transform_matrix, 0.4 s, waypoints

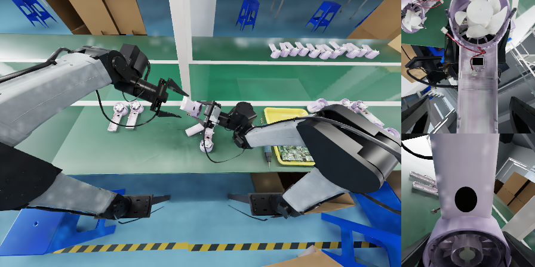R 358 16 165, 41 91 1, 76 -34 56, 64. L 320 72 237, -10 -88 -46, 77 -36 52, 76. Camera 51 12 545, 46 -2 -89, -1 -100 2
right matrix: -0.512 0.755 0.410 0.358 0.223 -0.344 0.912 0.016 0.830 0.558 0.008 0.165; gripper: 0.064
left matrix: 0.624 0.775 -0.101 0.320 0.301 -0.358 -0.884 0.072 -0.721 0.521 -0.456 0.237; gripper: 0.076

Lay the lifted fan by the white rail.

right gripper: 0.059
left matrix: 0.633 0.772 -0.066 0.317 0.313 -0.333 -0.890 0.044 -0.709 0.542 -0.452 0.225
